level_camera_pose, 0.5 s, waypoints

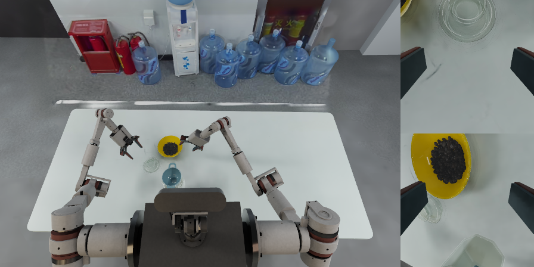R -83 1180 644, -47 87 14, 85 49 -20, 76. L -371 1210 621, 40 88 -24, -50 0 -87, 78. Camera 1305, 0 85 53, 100 1 0
R479795411453587514585549480076 L407802405540588476450500413078

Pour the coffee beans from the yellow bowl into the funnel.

R478802416452587514585549480078 L407802405541588476450500413078
